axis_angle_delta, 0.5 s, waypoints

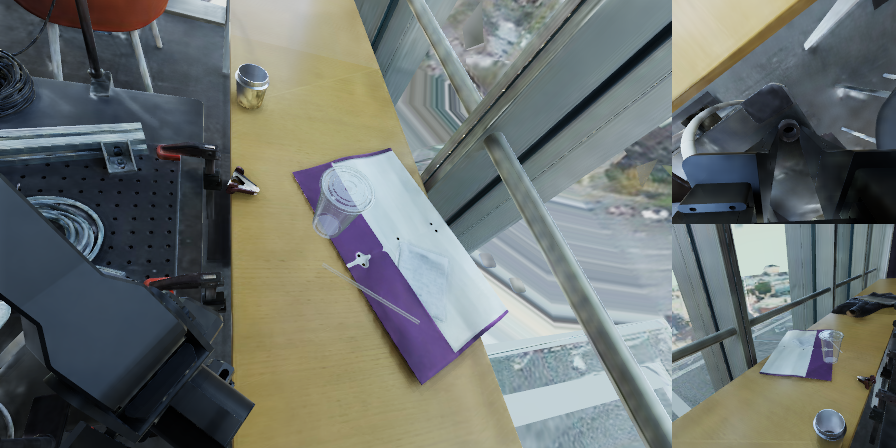R 295 -257 12, 0 -1 -100, -55 -84 1, 20. Camera 347 -320 518, 37 50 -79, 93 -16 33

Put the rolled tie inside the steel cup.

position: -0.1 0.0 4.4; gripper: 0.0
